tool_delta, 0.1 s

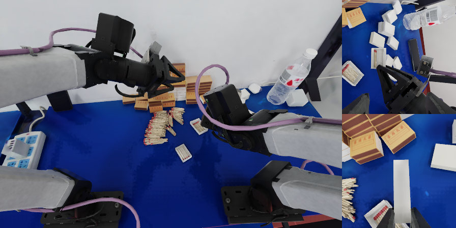R 128 463 336, -3 69 72, 94 26 -21, 12. L 3 331 352, 82 51 25, 55 -82 -15, 47. Camera 540, -2 80 60, 100 2 0

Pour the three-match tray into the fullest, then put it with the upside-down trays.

R496507501497499499499 L500500500500500500501
